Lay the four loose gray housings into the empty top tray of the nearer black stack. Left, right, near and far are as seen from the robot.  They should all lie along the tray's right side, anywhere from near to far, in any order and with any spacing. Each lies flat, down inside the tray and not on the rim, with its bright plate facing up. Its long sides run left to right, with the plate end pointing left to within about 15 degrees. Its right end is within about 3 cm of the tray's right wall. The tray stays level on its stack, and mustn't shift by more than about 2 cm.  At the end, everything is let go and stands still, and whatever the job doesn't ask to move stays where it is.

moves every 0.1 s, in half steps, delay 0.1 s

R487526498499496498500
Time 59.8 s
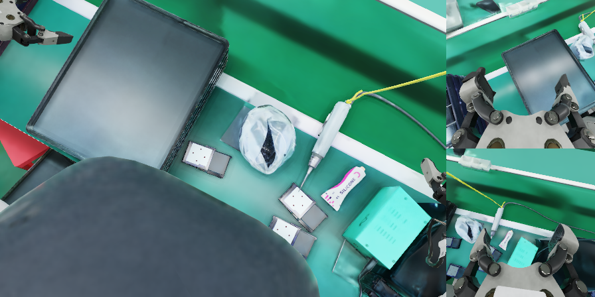C580 R608657266519558579597500476121e570669159 L424654338564559549561499421121e373659242

R475552494499492498500
R441574484495482499500e473496435
R418582476492472498500e473486423
R401588471485464495493
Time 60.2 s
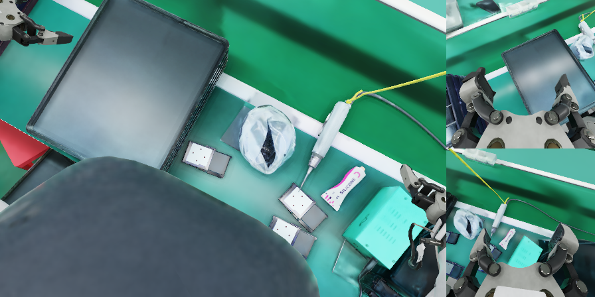C580 R599666265513558580599498486121e566670152 L424654338564559549561499421121e373659242

R394586470488464496493
R388582472490462494489
R385584471488462496492
R386582473488460496488
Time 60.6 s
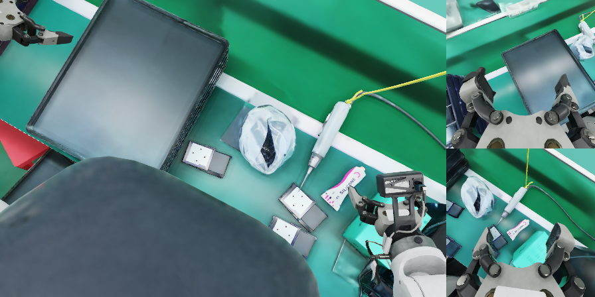C580 R578683260494564577599492514110e559668140 L424654338564559549561499421121e373659242

R387582474488458496492
R389580473485456495489
R388578472487456494493
R388574469487456494491
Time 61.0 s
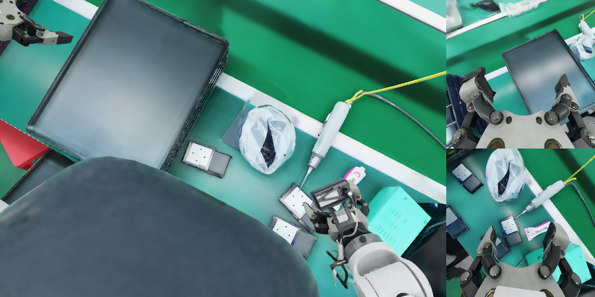C580 R555699255476571566589489544097e557666136 L424654338564559549561499421121e373659242

R382570463487456494495
R383560460490458494500
R378552456489460497500e521494508
R379544453491462496500e523496512
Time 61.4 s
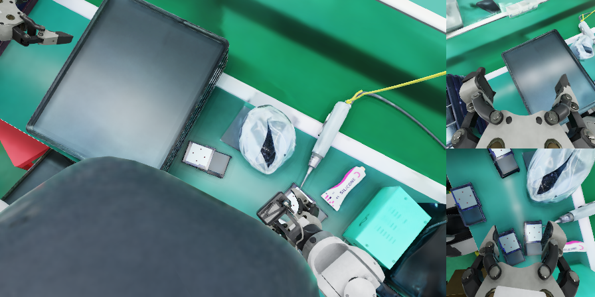C580 R531713247461577550571490570090e557666136 L424654338564559549561499421121e373659242

R381540445491462493500
R387532447492468495500
R392526452493472497500
R418526465496484500500e503506510
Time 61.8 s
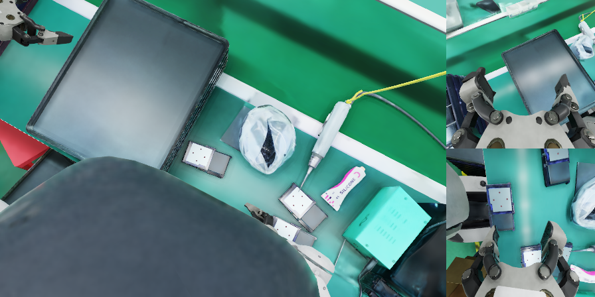C580 R508721236455582534551492586090e558667138 L424654338564559549561499421121e373659242

R443526476e509498504
R478522483
R492508491
hold
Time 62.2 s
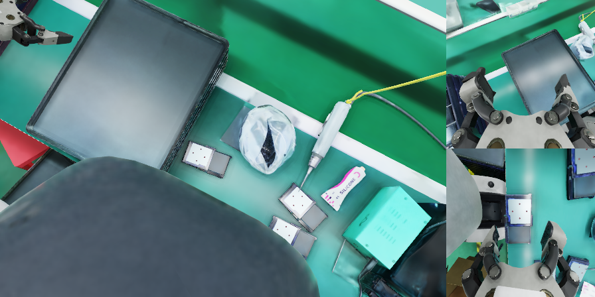C580 R499725232453583531547493588090e558668138 L424654338564559549561499421121e373659242

hold
R497512495
R492524491
R494528490
R496526493
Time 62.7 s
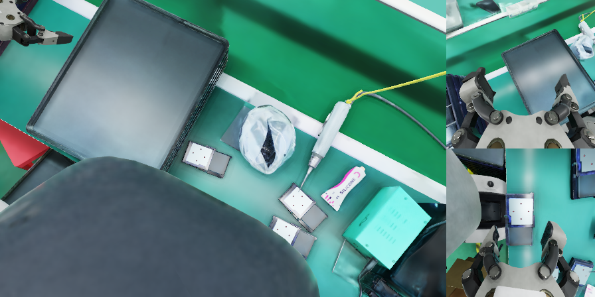C580 R498728231453582532547493588090e557668138 L424654338564559549561499421121e373659242

R499520498
R499514498e510498506
R498506501e513498506
R502504499
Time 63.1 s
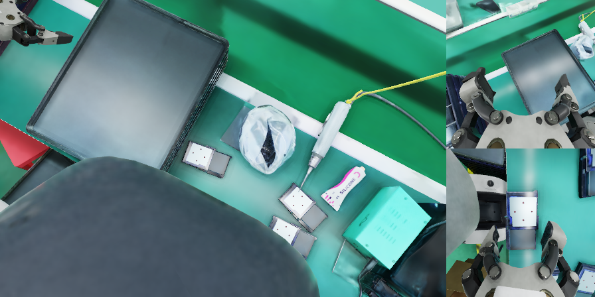C580 R498731231453582531547493588090e558668138 L424654338564559549561499421121e373659242

R500502500500500500462
R500502500500500500462
R500502500500500500475
R498502497500500500485
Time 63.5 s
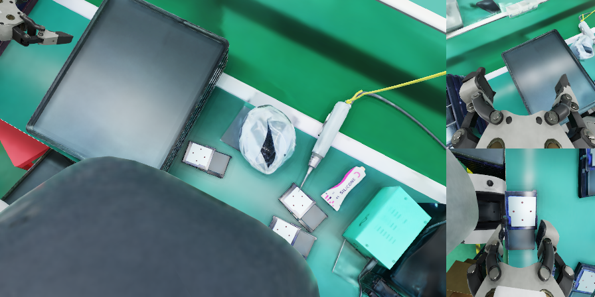C580 R498731231453582532547493588068e559667139 L424654338564559549561499421121e373659242

R499502498500500500485
R499502498500500500485
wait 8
R499478503
R500454507
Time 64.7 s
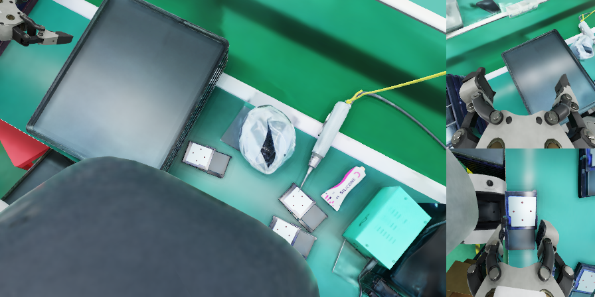C580 R498731231453583531547493588068e559668139 L424654338564559549561499421121e373659242

R503426545
R507414575
R509408609507500500490
R507412621507500500490e513544634
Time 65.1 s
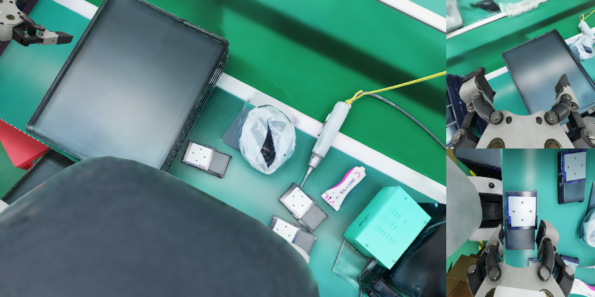C580 R499719238453584529547496588068e558672148 L424654338564559549561499421121e373659242

R506416631507500500490e524528653
R507422629506498499490
R499422631
R492422631e513478655
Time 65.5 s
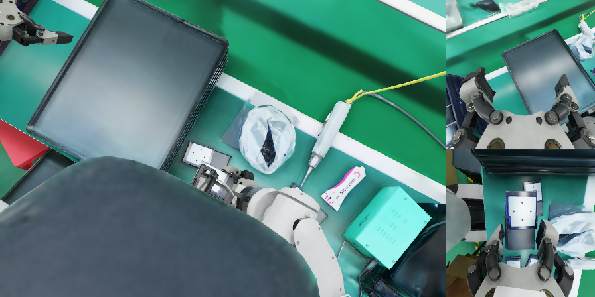C580 R500704262453583529546495589067e559677175 L424654338564559549561499421121e373659242

R483428631e521456653
R486436632505498497490
R473444630
R463448629e479434624
